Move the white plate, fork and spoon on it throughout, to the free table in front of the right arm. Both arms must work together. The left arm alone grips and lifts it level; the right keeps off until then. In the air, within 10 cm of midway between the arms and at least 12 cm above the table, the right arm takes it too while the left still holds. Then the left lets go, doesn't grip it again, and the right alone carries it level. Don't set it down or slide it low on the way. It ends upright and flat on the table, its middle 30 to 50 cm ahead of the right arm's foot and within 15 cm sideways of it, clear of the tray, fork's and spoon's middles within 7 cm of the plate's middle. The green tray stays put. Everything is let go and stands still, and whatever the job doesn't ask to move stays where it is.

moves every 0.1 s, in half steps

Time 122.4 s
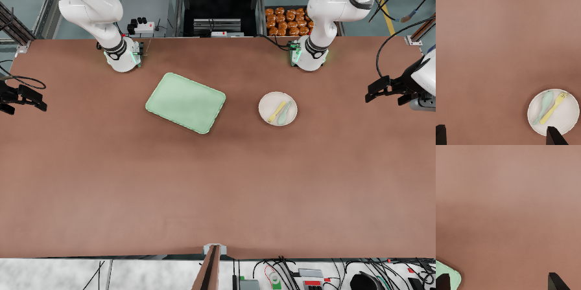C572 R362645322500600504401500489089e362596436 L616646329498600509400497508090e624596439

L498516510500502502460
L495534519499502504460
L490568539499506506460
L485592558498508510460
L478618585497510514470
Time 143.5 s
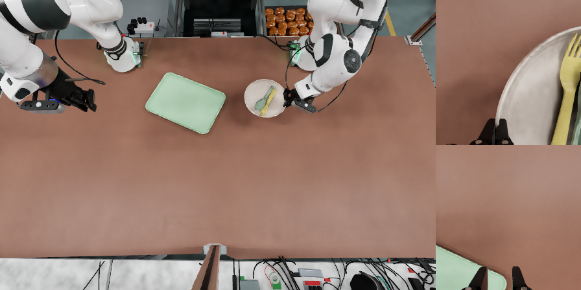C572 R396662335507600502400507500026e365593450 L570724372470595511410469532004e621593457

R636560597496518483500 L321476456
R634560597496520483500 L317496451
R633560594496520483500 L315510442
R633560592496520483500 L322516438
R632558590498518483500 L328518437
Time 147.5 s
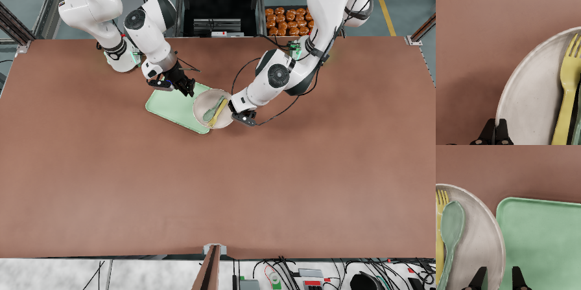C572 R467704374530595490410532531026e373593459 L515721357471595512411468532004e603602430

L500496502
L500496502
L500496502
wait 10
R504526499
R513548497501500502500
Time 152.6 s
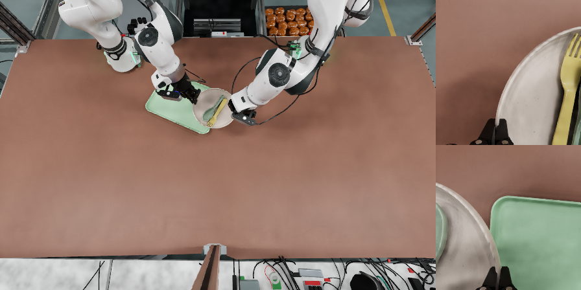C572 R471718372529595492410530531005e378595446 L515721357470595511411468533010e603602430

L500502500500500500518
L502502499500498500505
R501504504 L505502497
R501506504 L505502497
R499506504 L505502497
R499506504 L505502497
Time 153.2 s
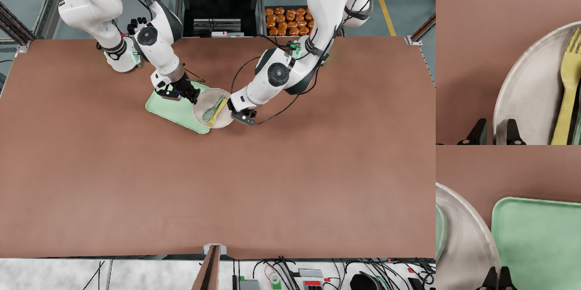C572 R471717372529595491410530532005e378595447 L515721357470595512411468533022e603602430

R501506504 L505502497
R501504502 L503502497
R502502500 L503500497
hold
hold
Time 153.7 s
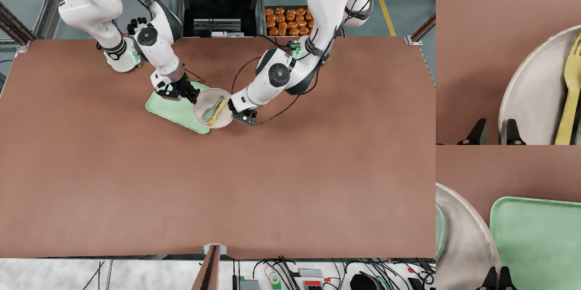C572 R471718372529595492410530532005e378595447 L515721357470595512411468532022e603602430

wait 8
L509466496
L520434493
L546394491
L570364493
L577374497502502499540
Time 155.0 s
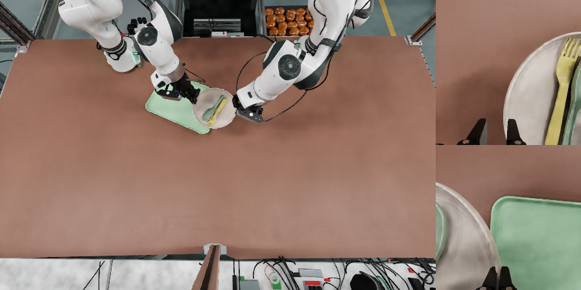C572 R471718373529595492410530531005e378595447 L521708355469595510410468531023e607599435

L574396502502502499540
R485502500 L554434506500504498540
R469504498 L537466508500506498540
R431504497 L523490508502508499540
R397502492 L514500508502508499528
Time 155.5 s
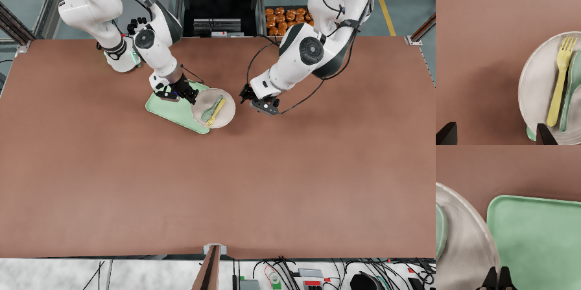C572 R468720373530595493410531531005e377595448 L529697355470595510410468530080e612596443

R352496489 L511502505502508500515
R323488491493502502495 L509500504502506500500
R307484496493502502495 L508500502502506500500
R301482504495502503495 L508498502502506500500
R303482509 L506498501
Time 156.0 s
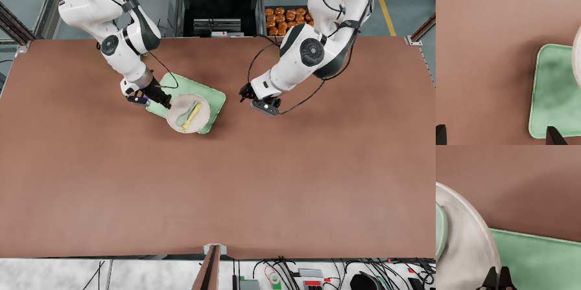C572 R438722368530595491410531532005e370593458 L530697355470595511411468531089e612596443

R307484512 L504496501
R311486511
R315488512498500500495 L498496500
R319488511 L496496499
R321488512 L496496499
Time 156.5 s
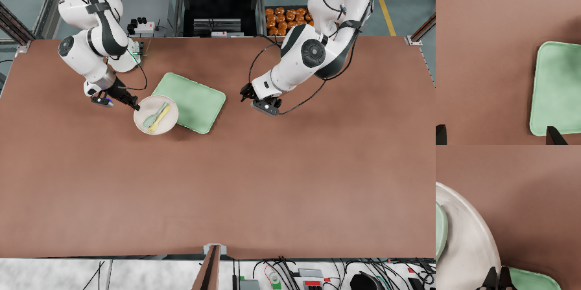C572 R403722367530595489411532532005e363592468 L530697355470595512411468532089e613596443

R321490512 L498498500
R319490511
R319496511
R321500512
R332528510
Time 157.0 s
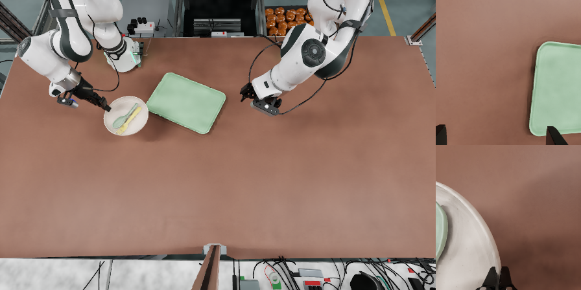C572 R369723366530594487411533532005e359593470 L530697355470595512411468532089e613596443

R343554507
R377590505506496501495
R403618500507496504495
R437628494508496502495
R463628491508496502495
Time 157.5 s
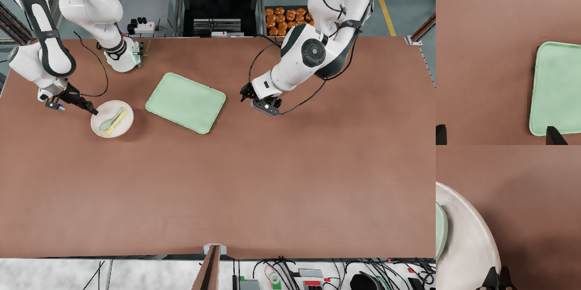C572 R349738368531594486411534531005e356593456 L530697355470595512411468532089e613596443

R483610487508496502495
R491594487506496501495
R495570486
R497552487
R501534488
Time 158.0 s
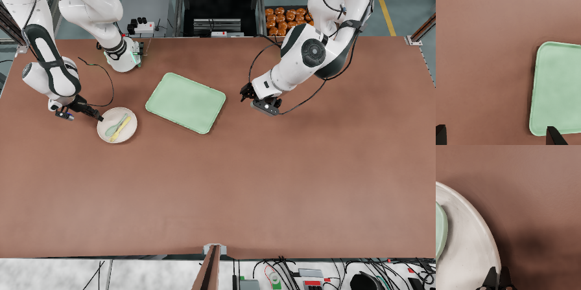C572 R347754368530595489410532531005e357597435 L530697355470595512411468532089e613596443

R503524488
R507514489
R506510491
R506504491
R506502491
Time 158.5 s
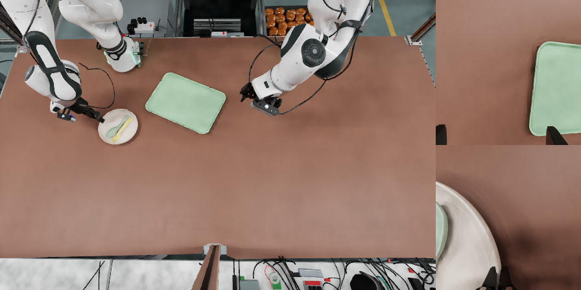C572 R347757368530595490410532531005e358598431 L530697355470595512411468532089e613596443

R506500491
R506500493
R506502493
R503502497
hold
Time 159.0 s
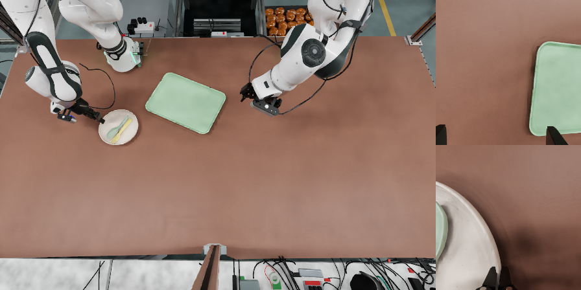C572 R347757367530595489410532530005e358598430 L530697355470595512411468532089e613596443

hold
hold
hold
hold
hold
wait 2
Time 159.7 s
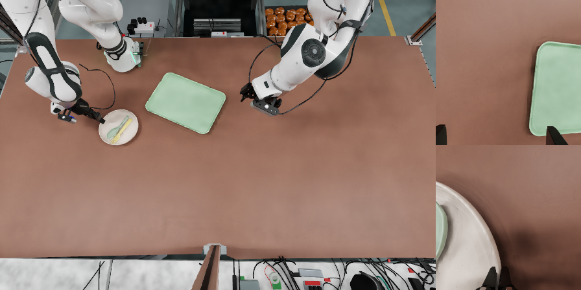C572 R348757367531595490410532531005e358599430 L530697355470595512411468532089e613596443

hold
hold
hold
hold
R502498500500500500517
R502498500500500500517
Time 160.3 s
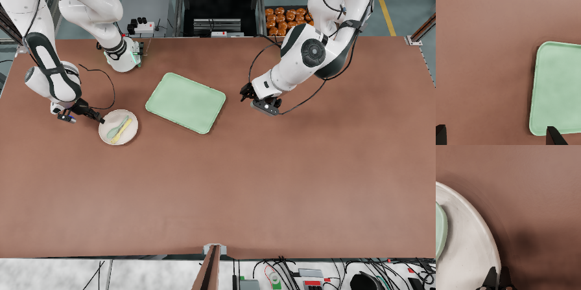C572 R347757367531595490410532531010e358599430 L530697355470595512411468532089e613596443

R502498500500500500517
R502500500500500502507
hold
hold
hold
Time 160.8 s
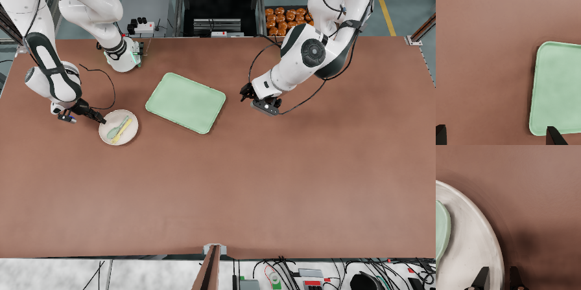C572 R348757366531595490410532530021e358599430 L530697355470595512411468532089e613596443

hold
hold
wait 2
R492478506
R487456509
R478414513
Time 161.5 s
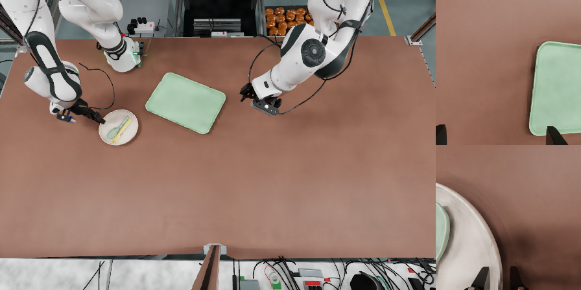C572 R347757366530595490410531530021e358598431 L530697355470595512411468532089e613596443

R471376515
R481358518499504496540
R493352521498504493540
R500378525500504494540
R502406525501502496540
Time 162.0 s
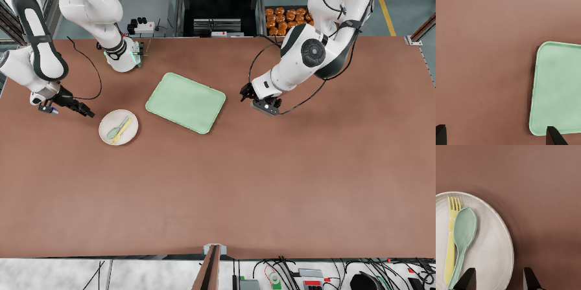C572 R343734365530595488410532530054e355593454 L530697355470595512411468532089e613596443

R500442525502502499540
R498466522506502501529
R497486520508502502516
R496494517508500502500
R494496517508500502500
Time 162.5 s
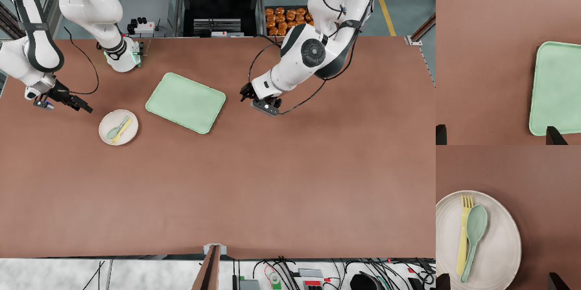C572 R344728366531594487411534530089e355592462 L530697355470595512411468532089e613596443

R494496515508500502500
R494496515506500501500
R492496514506502501500
R493494511
R496494507
R500492502
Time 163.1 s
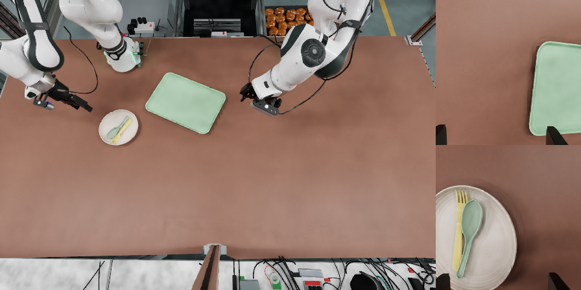C572 R343728368530595490411532531089e355592463 L530697355470595512411468532089e613596443

R500494500
hold
hold
hold
hold
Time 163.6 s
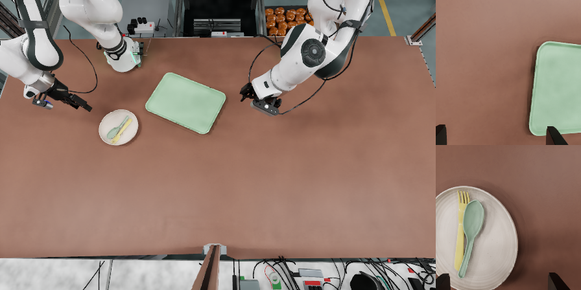C572 R343728368530595489411532531089e355592464 L530697355470595512411468532089e613596443

hold
hold
hold
hold
hold
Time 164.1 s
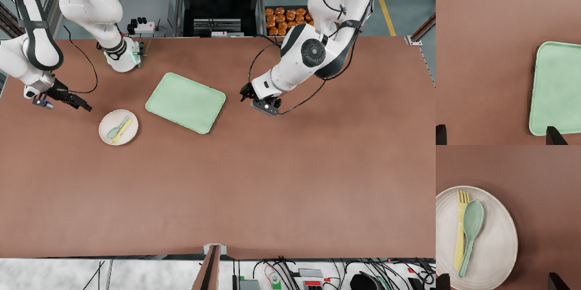C572 R343728368530595489411532531089e355592464 L530697355470595512411468532089e613596443

hold
hold
hold
hold
hold
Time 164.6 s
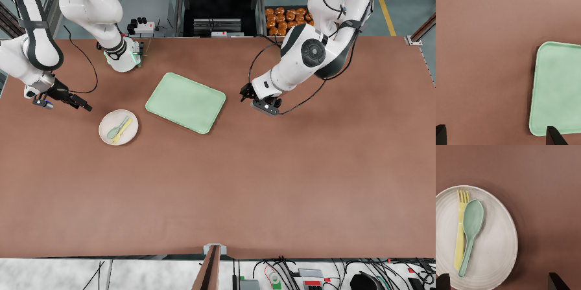C572 R343728368530595489411532531089e355592464 L530697355470595512411468532089e613596443

done
